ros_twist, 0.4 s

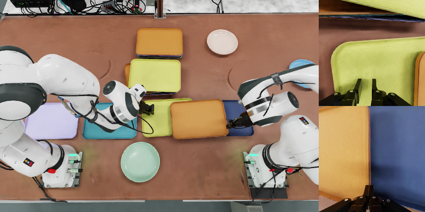R 158 -351 65, -3 36 -93, 5 -93 -37, 3. L 247 67 30, 1 -44 -90, 2 -90 44, 21. Camera -102 10 1043, 36 1 -93, 0 -100 -1

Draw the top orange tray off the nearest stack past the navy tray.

right_twist: {linear: {x: 0.000, y: -0.227, z: 0.000}, angular: {x: 0.02, y: 0.00, z: 0.02}}
right_gripper: {position: 0.000}
left_twist: {linear: {x: 0.000, y: 0.000, z: 0.000}, angular: {x: 0.00, y: 0.00, z: 0.00}}
left_gripper: {position: 0.022}
